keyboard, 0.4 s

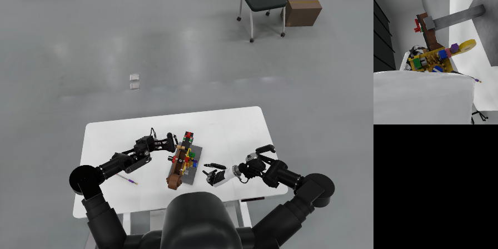R 68 1010 333, -74 16 65, -7 94 -32, 41, tips -59 129 186, -67 186 196, -55 135 143, -77 133 138, -98 136 136. L -75 1002 446, 50 84 -21, 30 6 95, 21, tips 24 136 190, 30 176 202, 30 137 150, 52 135 148, 72 138 148. Camera 1229, -2 87 50, 100 2 0

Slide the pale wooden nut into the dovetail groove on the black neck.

R> z4 L> a12 f2 w4 z5
